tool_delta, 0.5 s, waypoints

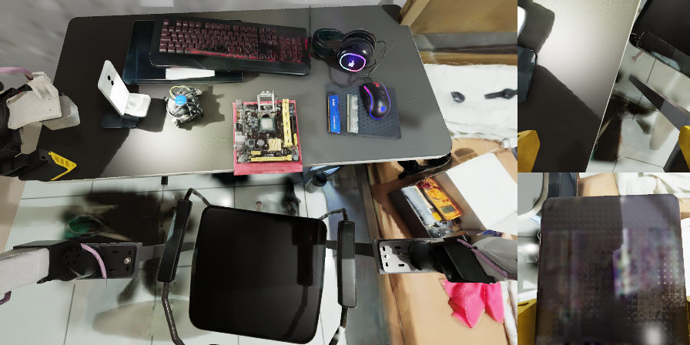R 680 444 131, -2 87 49, 99 -4 11, 89. L -364 360 166, 22 97 8, 39 -1 -92, 94. Camera 547, 1 96 29, 100 -1 0

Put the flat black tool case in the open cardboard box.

R447516542508506481460 L500500500500500500501
